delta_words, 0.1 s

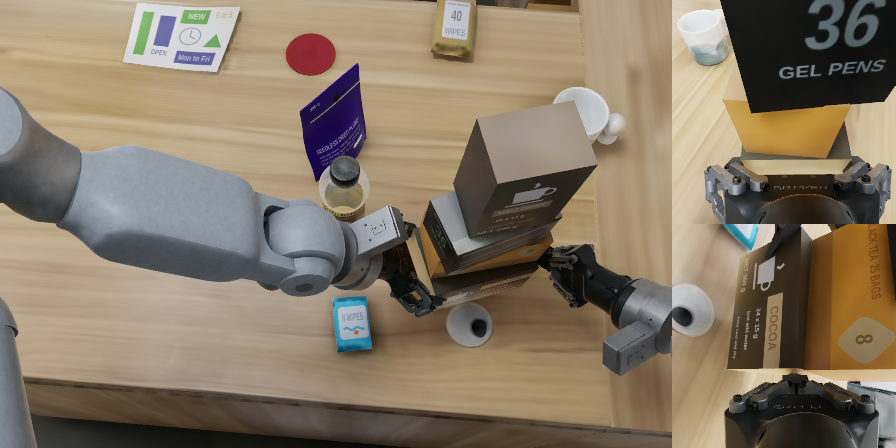R 269 891 327, -52 56 64, -20 -81 55, 0. L 142 904 297, 62 76 18, 26 1 -96, 98. Camera 1017, 0 93 37, 100 0 0

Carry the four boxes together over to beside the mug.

R left 7 up 3 away 2 tipaway 1 ccw 2 tipleft 1 L right 30 up 16 away 11 tipaway 1 tipright 3 close 18
